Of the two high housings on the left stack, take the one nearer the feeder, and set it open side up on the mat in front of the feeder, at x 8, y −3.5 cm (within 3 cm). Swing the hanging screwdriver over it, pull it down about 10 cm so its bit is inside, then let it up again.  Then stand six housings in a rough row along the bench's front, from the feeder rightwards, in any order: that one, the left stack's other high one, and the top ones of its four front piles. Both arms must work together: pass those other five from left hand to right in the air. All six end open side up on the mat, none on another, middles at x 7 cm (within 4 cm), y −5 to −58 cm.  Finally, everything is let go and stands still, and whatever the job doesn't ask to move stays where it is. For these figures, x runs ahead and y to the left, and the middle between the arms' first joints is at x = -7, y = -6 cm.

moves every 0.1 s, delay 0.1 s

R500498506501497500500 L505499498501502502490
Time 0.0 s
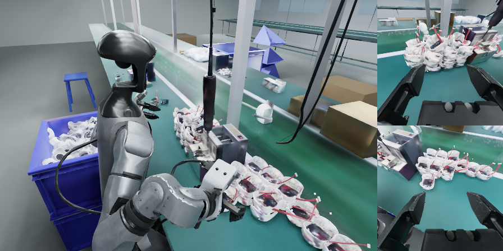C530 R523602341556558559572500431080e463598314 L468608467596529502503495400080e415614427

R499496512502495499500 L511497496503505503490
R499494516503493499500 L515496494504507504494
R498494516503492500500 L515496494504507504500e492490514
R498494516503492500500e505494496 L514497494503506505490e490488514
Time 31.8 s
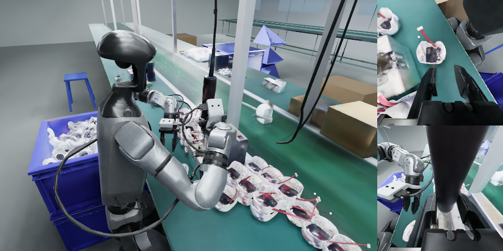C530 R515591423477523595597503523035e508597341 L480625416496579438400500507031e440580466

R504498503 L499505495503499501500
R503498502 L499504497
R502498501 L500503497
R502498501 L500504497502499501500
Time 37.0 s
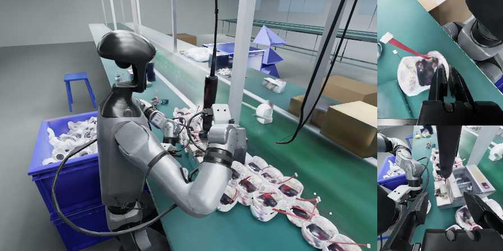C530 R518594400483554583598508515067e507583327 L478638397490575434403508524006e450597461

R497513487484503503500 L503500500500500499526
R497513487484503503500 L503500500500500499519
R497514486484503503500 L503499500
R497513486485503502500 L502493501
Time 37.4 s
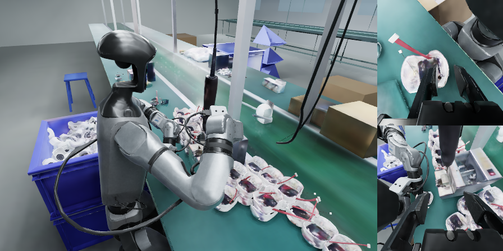C530 R517598395484569570599512510067e509578328 L479638397491575435403508524031e450597461

R498513487486503502500 L502487503
R498510490490503502500 L501488503
R499507493493502502478e499486496 L500487503
R499505494494502502478e498484495 L500485503
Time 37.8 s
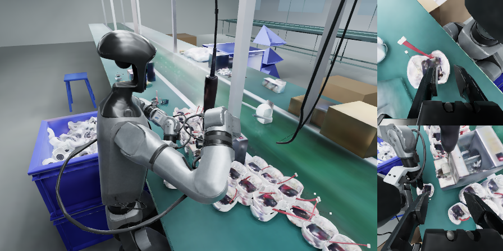C530 R516601392486577562599513507057e510575329 L479635398491575435403509524031e450595462

R499504496495501502488 L500482504
R498505497496502503500 L500482504
R500504497497502502500 L500486503
R500503497497502502486e498489498 L501488506
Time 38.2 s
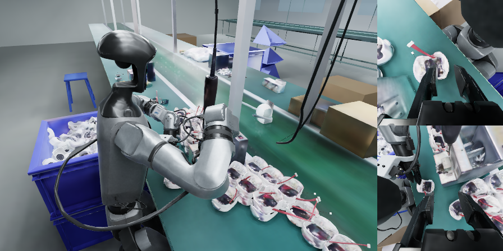C530 R515602391485581557599514505046e510571328 L480630400491575435403509524031e450593463

R501503497497502501486e498487498 L502488510
R500503497497502502493 L504487512
R499504498497501503500 L505487512
R501503498496502502500 L506488513
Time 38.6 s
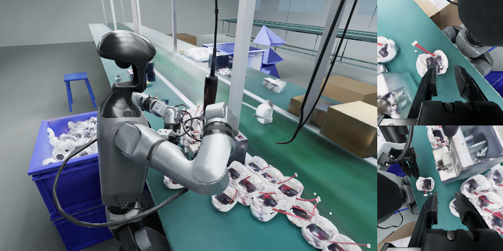C530 R515603390486583554599514504032e509568327 L480626403491575435403509524031e449590464

R500503497496502501500e500491501 L505488513
R500503496496502501500e498489499 L506488513
R500503497498502502500 L505490510
R499504499499501503500 L505490511500499500500
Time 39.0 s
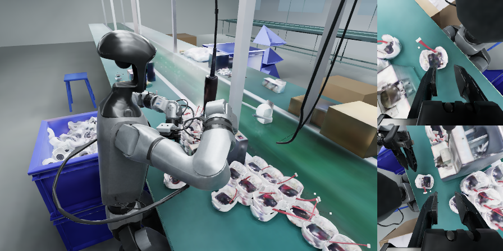C530 R515604388486586550599514503032e509566328 L481622407491575435403509524031e447587465

R501502499499502502500 L505489512501498500500
R502501499 L506488514501497500500
R501501499498502501500e499492500 L506488514500497501500
Re499491500 L506488514500497501500
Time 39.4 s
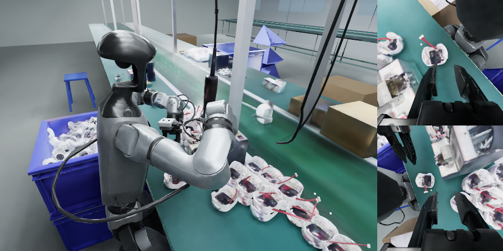C530 R515605388486587548599515502032e509565328 L482619411491576435403508523031e446584466

R501501500499502501500 L506488515
R500503499499502502500 L506489513500497500500
L506489513501495501500
R502500500 L506488514502493501500
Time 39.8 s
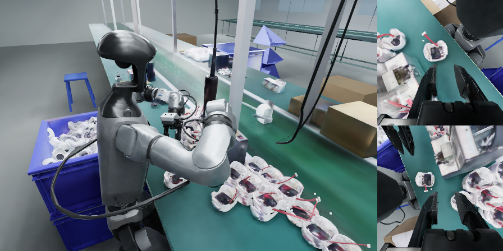C530 R514605388486587546599515502032e509563328 L484616415492576436402507520031e445581466

R502499500 L506488516503492502500
L506489516503492503500
L506489516503492503500
Re498493499 L505491513502492502500
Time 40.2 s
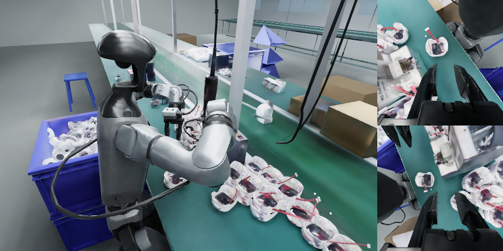C530 R515605388486587547599516501032e509562328 L485613420494579439401503514031e444578467

Re498492499 L506491514502492502500
L507491515502492502500
R498502501 L509491517503491502500e499487500
L509492518503490503500e499487500
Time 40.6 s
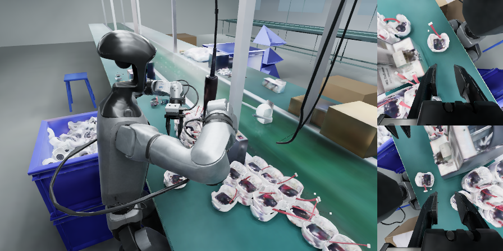C530 R515605388486587547599516500032e509561328 L486610424496581441400501507031e443576467

L507493517503490504500
L507496517503489505500
L509496518504487505500
L510497518505486505500
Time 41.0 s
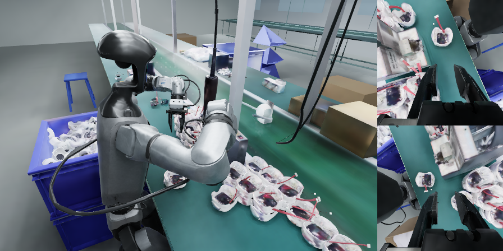C530 R515605388485587547599516500032e509561328 L488609429498583444400495496031e444573467

L509498514504489503500
L509498514504489503500
L510499514504489503500
L510498515504488504500
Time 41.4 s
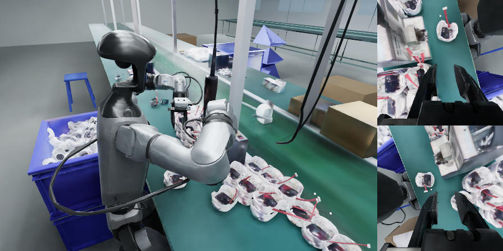C530 R515605388486587547599516500032e509561328 L491609433500586449402491484031e446572467

L509499514504489503500e505492499
L509499513504490503500e504491499
L508500512503490503500
L506502510502490504500
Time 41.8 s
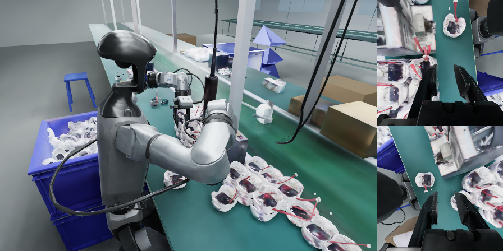C530 R515605388486587547599516500032e509561328 L493609437501589454404488474031e448570467

Re498495500 L507500509502491502500
Re498495500 L508499509503492501500
L508499509503493501500
R498502499 L507498508502494501500
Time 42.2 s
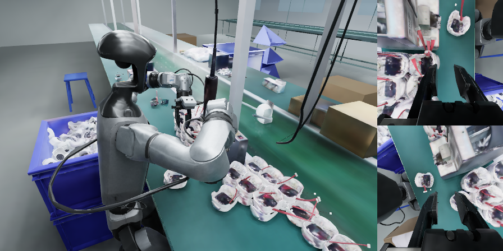C530 R515605388486587547599516500032e508560328 L495610439502590456407486467031e449570466

L506498508502494500500e502492499
L506498507502494500500e502491499
L505499506501494501500
L504501506500494502500
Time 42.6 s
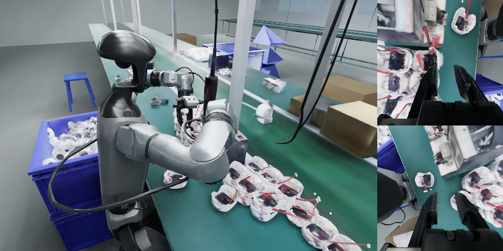C530 R515605388486587547599516500032e508560328 L496610441502591459409485462031e451568466

L506499506501495501500
L507498507502495500500
L507497507502495500500
L507497507502494500500
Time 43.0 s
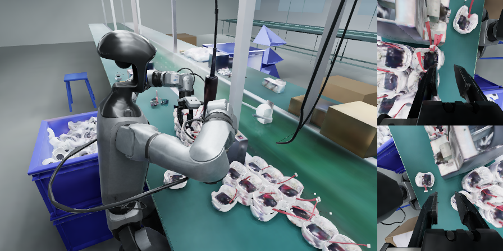C530 R515605388486587547599516500032e508560328 L497611442501592460411483458031e452568466

L507497507502494500500e503492499
L507498507502494500500e502492499
L504499505500495500500
L502500504499497500500
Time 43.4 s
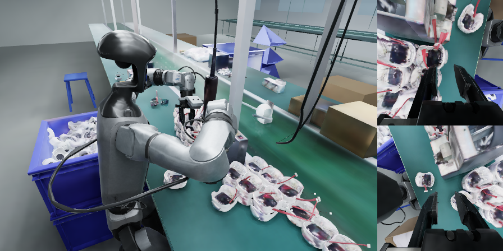C530 R515605388486587547599516500032e508560328 L498611443502593463413483454031e453567466

L503497502
L503497503
L503497502
L503497502
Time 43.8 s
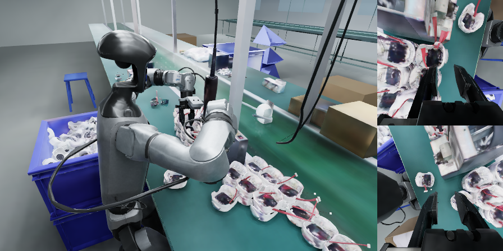C530 R515605388486587547599516500032e508560328 L498611444502593463413483453031e453567466

L503497502
L502497501
L502498501
L501498500
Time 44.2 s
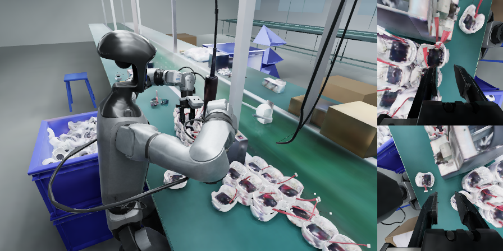C530 R515605388486587547599516500032e508560328 L499611444503593462414484452031e453566466

hold
hold
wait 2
L501504496
L501509492499502500500
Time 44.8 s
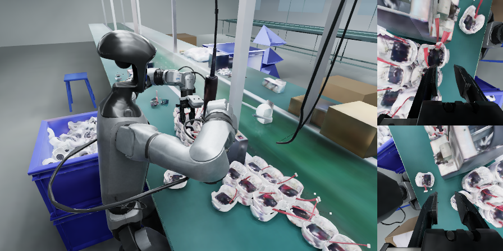C530 R515605388486587547599516500032e508560328 L499610444504593462414484452031e453567466

L501509491
L500510490498503500500
L501511489497504499500
L500513488497504499500
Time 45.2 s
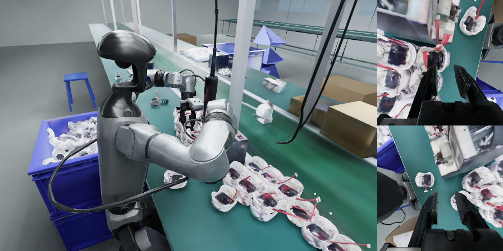C530 R515605388486587547599516500032e508560328 L500614442504592461413483454031e454568466

L500513489498503499500
L499514490
L499511492
L499510494
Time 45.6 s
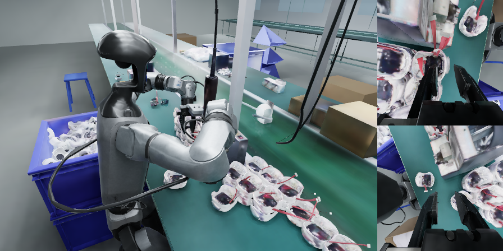C530 R515605388486587547599516500032e508560328 L500618439504591459412483456031e454570466

L499510495
L498508496
L498504497
L499502498500501501469
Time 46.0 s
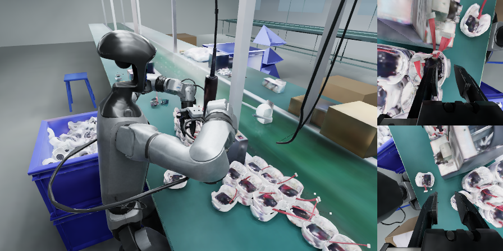C530 R515605388486587547599516500032e508560328 L500620438504591459412484455024e455571466

L499502498500501501469
L499502498500501501483
L499501499
hold
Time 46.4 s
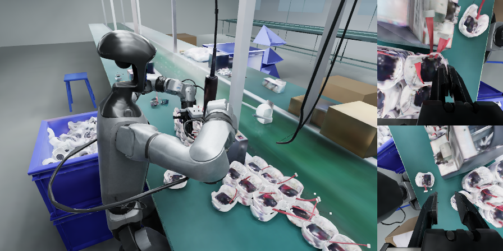C530 R515605388486587547599516500032e508560328 L499620437503591459412483456003e455571466

hold
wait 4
L502488501
L503477502
L498465498499501498497
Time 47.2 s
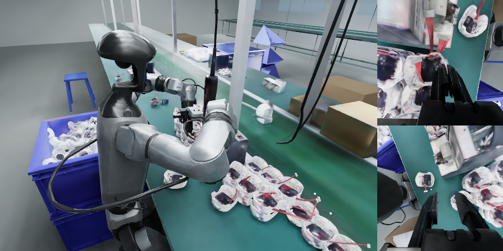C530 R515605388486587547599516500032e508560328 L500615437503591459411483458003e454569466

L491459495498502497497
L486471491496504495497
L485486488494508494497
L485496488494509492497
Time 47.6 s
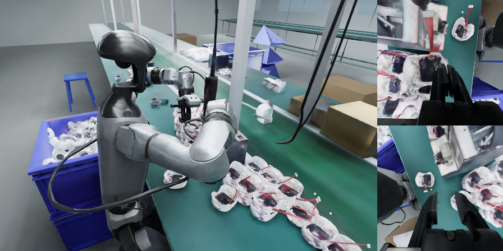C530 R515605388486587547599516500032e508560328 L496607436505590456409486461003e450566466

L490497489495508492497
L491498489496507493497
L490500488496507493497
L488501488495507493497
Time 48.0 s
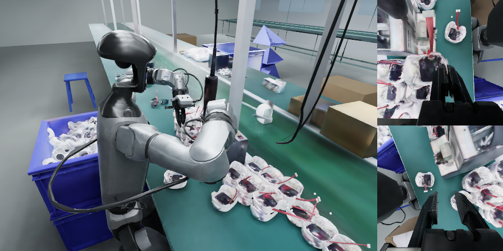C530 R515605388486587547599516500032e508560328 L492607432509587451405493470003e444565466

L487500487495507493497
L490499489495506494497
L492500487495506494497
L493502485495506494497
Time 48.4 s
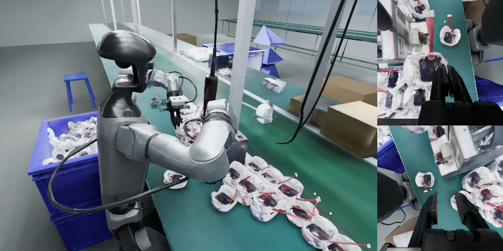C530 R515605388486587547599516500032e508560328 L488607429512583446403499477003e438564465

L492503483495507495497
L492504483495506495497
L492504484495506495497
L495505484496505496497
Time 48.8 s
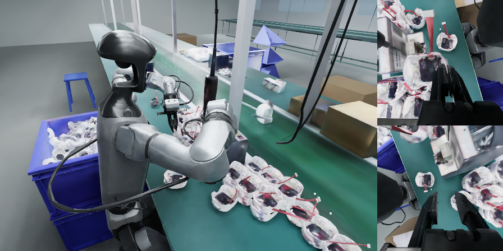C530 R515605388486587547599516500032e508560328 L486608423514580442401506484003e436564465

L498505483496504497497
L500506483497504497497
L500507483497503497497
L500507483497503497497
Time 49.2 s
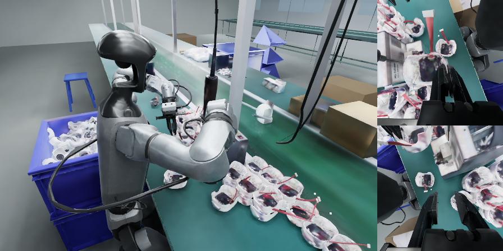C530 R515605388486587547599516500032e508560328 L487609418516577438401511488003e437565465

L500507483497504498497
L500507484497503498497
L500506488497502499497
L500506488498502499497
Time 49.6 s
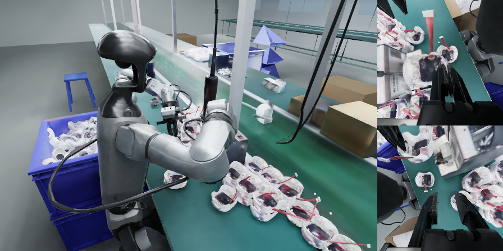C530 R515605388486587547599516500032e508560328 L487610412516574435401515492003e440567466

L502506486
L502506485499502500497
L503506486499501500497
L503506486499501500497
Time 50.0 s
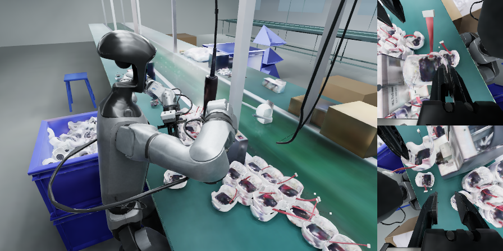C530 R515605388486587547599516500032e508560328 L488611407516573433402517495003e445569466

L503506485499501500497
L502506486498501500497
L502506488
L502505489
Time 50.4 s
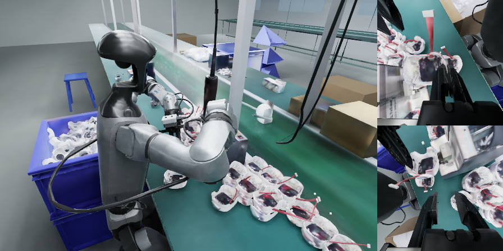C530 R515605388486587547599516500032e508560328 L490613402517571432402519497003e451572466

L502505490500500501497
L502504491
L501504492
L501504493
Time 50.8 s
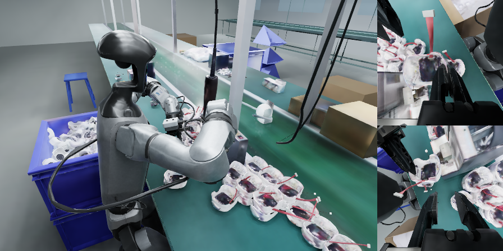C530 R515605388486587547599516500032e508560328 L491614398517571432402520497003e456574465

L501504494499500501497
L501503494
L502503495
L502503495
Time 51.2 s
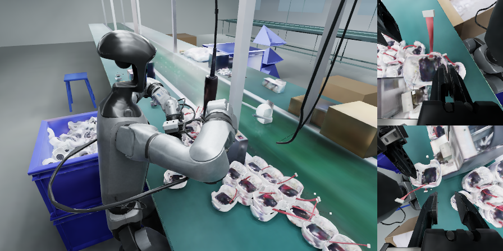C530 R515605388486587547599516500032e508560328 L492614395516571431402520498003e459575465

L501503495
L501503496
L501503497
L502502497
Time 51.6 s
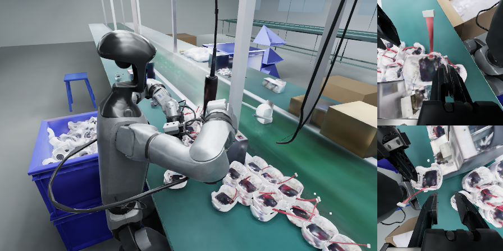C530 R515605388486587547599516500032e508560328 L492615394516571431402520498003e461576464

L502502496
L502503495
L502503495500500500497
L502503496
